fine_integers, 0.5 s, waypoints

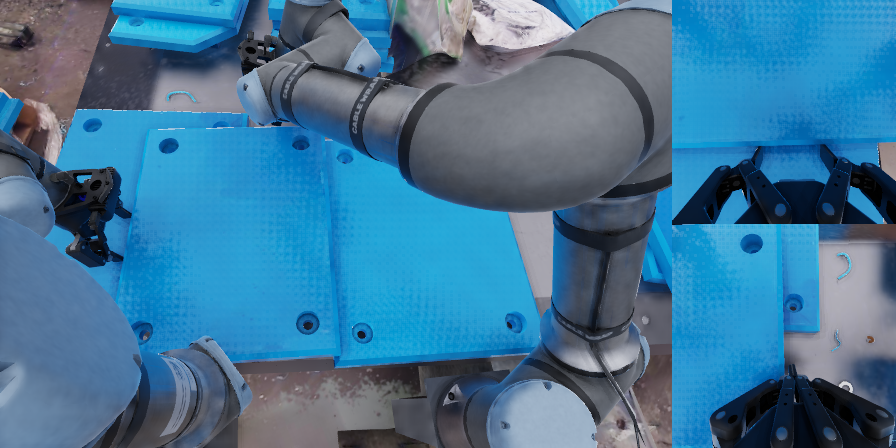R 634 44 67, -2 27 -96, 100 -4 -4, 0. L 377 338 61, -5 -24 -97, -100 4 4, 87. Camera 61 6 753, 41 -9 -91, -10 -99 5
63361,4410,6714,-21127,-20130,-2479,12,37721,33813,6055,20356,-21081,2068,8717

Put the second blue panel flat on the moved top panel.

62962,430,6714,-21000,-19995,-2580,0,37222,28838,6055,20174,-21044,2177,8727
